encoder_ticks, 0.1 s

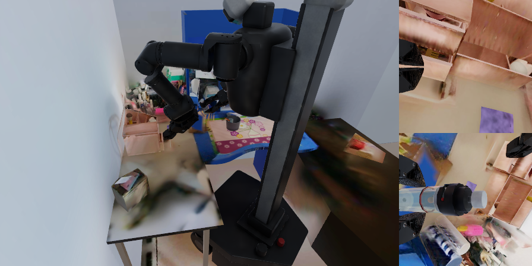R joints -8 -63 56 -135 -12 33 -10, 349 -87 119, 63 51 -58, 77 -43 47, 38. L joints -96 25 -160 -120 112 -19 71, 378 229 53, 60 25 -76, -31 -80 -51, 0. Camera -418 845 795, 54 -61 -58, -75 -66 0
1961,1335,2687,509,1913,2423,1933,38,957,2334,229,684,3323,1837,2853,0

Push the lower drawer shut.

1961,1335,2687,509,1913,2423,1933,0,946,2346,218,693,3320,1843,2836,0
